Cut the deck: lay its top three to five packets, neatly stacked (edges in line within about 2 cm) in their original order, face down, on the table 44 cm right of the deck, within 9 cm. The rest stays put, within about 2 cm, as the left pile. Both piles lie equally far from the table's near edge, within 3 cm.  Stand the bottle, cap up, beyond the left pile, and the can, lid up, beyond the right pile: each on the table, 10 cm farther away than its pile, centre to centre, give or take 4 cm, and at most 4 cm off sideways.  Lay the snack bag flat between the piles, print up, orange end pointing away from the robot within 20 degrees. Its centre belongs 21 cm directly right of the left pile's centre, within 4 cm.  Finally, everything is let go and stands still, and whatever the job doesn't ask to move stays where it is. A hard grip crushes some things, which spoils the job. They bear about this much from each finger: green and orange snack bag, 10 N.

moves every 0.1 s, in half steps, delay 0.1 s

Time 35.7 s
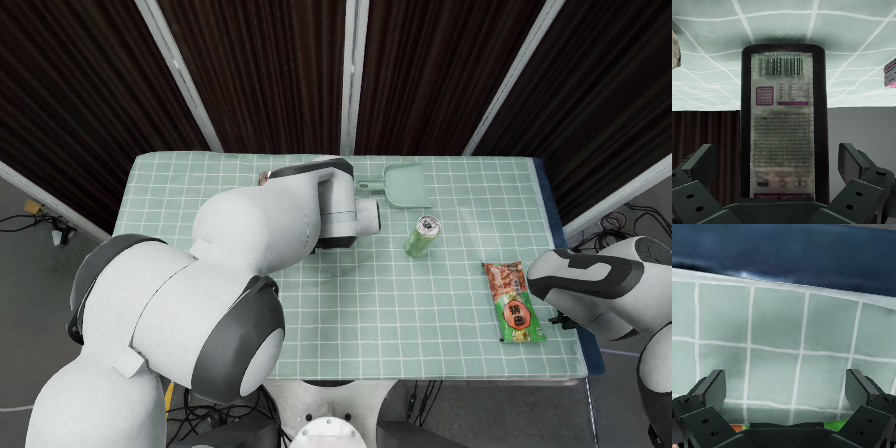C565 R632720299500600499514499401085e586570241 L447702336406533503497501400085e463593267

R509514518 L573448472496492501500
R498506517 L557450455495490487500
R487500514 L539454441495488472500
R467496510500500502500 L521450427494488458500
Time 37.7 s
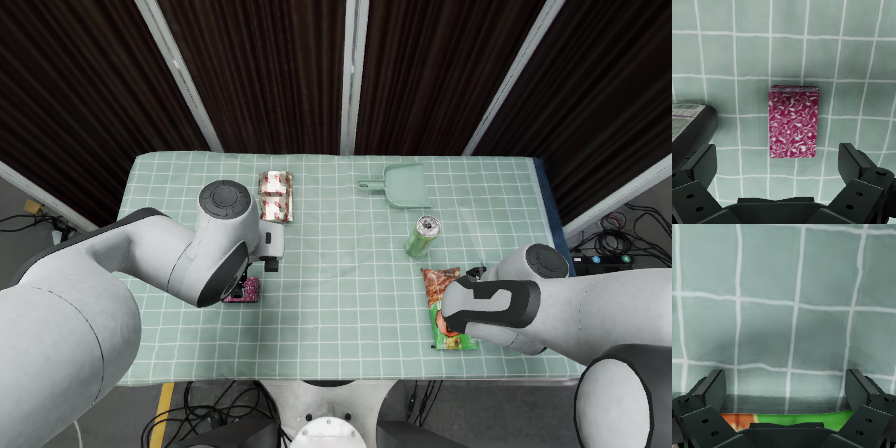C565 R586722296499600499510499401085e569564239 L450694308488599500505500400085e438557221

R412490485502520500500 L475494465499504480500
R410492487502520500500 L497490470498506490500
R411492491502520500500 L510488475499506494500
R408492494500522500500 L511490477499506496500
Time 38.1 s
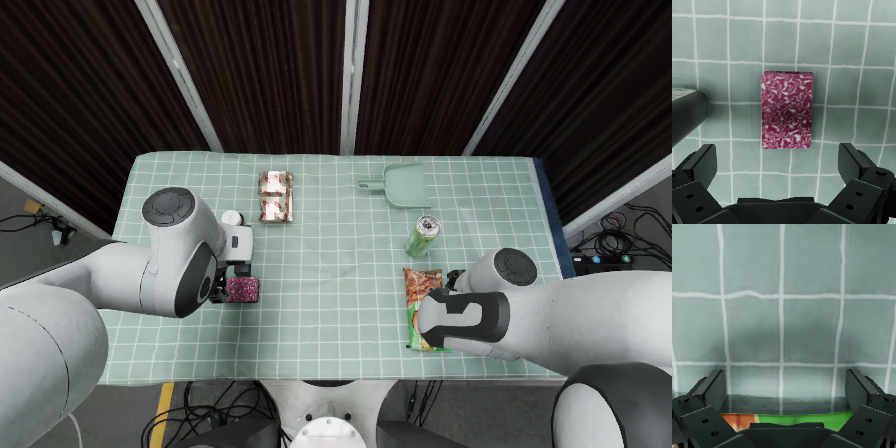C565 R573722294499600500503500400085e564563239 L443695306498600500506501400085e436556218

R406490496500522500500 L511490477497504497500
R408492502500520500500 L510492475497504497500
R408492504501520498500 L510492475497504497500
R409496508500518498500 L510492475497504497500
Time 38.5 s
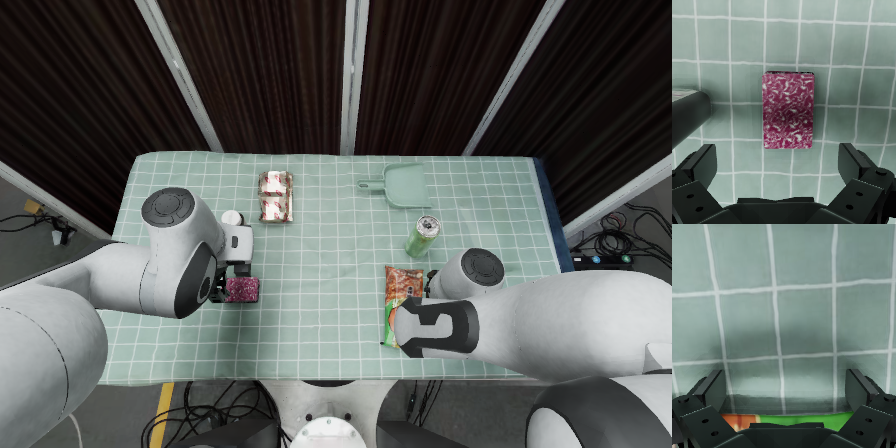C565 R559722294499600499495499400085e559563238 L443695307498600501505501400085e436556217

R411498514501514498500 L510492475497504497500
R415500521500510500500 L510492475497504497500
R416504529500508498500 L510492475497504497500
R417506533500506498500 L509490477497504497500
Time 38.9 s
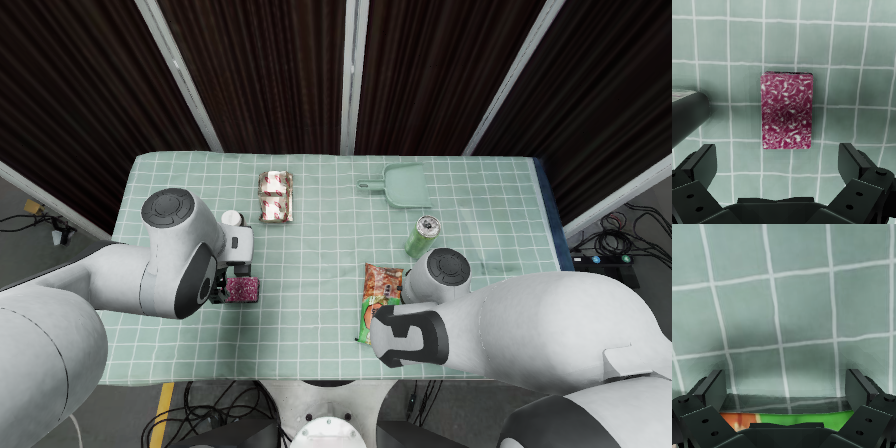C565 R546721295499600500490500400085e554563238 L444695306498600501505501400085e436556217

R413508534498502499500 L506492482
R413510534496498499500 L503492489
R413510534495494497500 L502496491
R412510534495492497500 L501498494
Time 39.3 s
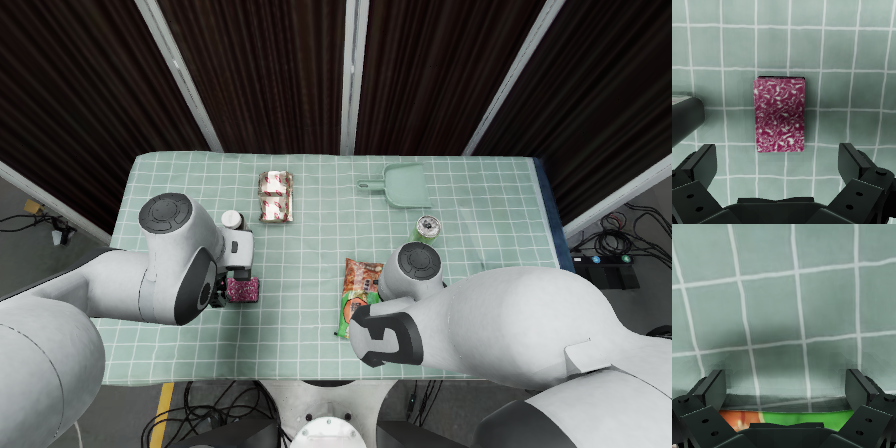C565 R533721298498600502492502400085e550564240 L445694304499600501504501400085e436556215

R412510534495488497500 L501500494
R413510532495486497500 L501500496
R414510529495486495500 L501498496
R430508525495488495500 L501498496
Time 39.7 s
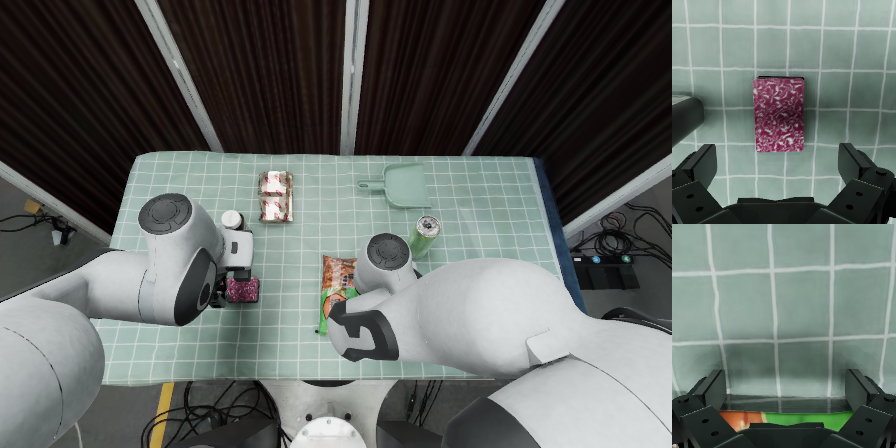C565 R521721302498600502500502400085e546566242 L445694304499600501504501400085e436556214

R443508520495492495500 L501498496
R471490515495496497500 L501498496
R495472512 L501498496
R512456507497502497500
